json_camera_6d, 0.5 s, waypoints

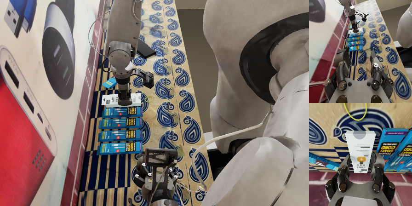R -123 -18 1039, 0 65 76, 8 76 -65, 60. L -5 153 658, -15 -53 83, 97 8 23, 57. Camera 797, 0 -65 -76
{"right": {"position": [-0.123, -0.018, 1.039], "rotation": [0.997, -0.057, 0.050, 0.075, 0.758, -0.648], "gripper": 0.060}, "left": {"position": [-0.005, 0.153, 0.658], "rotation": [0.187, -0.844, -0.503, 0.971, 0.080, 0.227], "gripper": 0.057}}

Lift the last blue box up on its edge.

{"right": {"position": [-0.125, -0.037, 1.022], "rotation": [0.996, -0.058, 0.061, 0.083, 0.759, -0.645], "gripper": 0.066}, "left": {"position": [-0.004, 0.153, 0.658], "rotation": [0.186, -0.844, -0.503, 0.971, 0.079, 0.227], "gripper": 0.058}}
